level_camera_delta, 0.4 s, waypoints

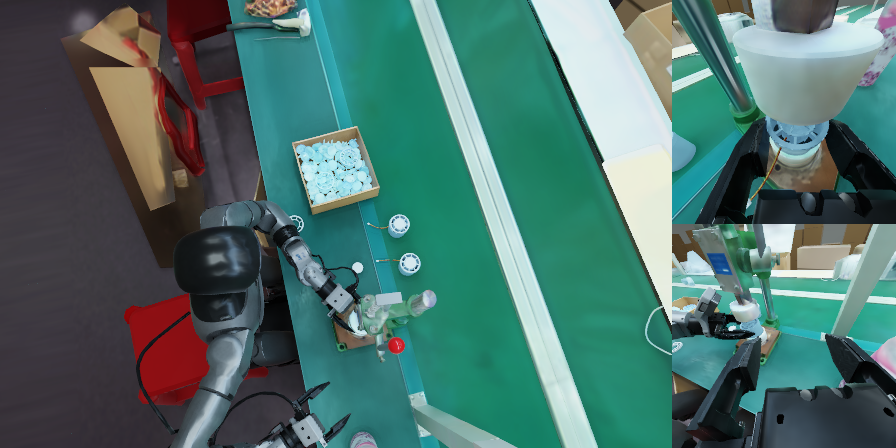R 1 1016 -96, 78 25 58, 59 6 -81, 72. L 60 1111 81, 71 31 -63, -67 4 -74, 54. Camera 1196, 0 96 28, 100 0 0

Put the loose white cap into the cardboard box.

R500500500500500500501 L500501502501500500514
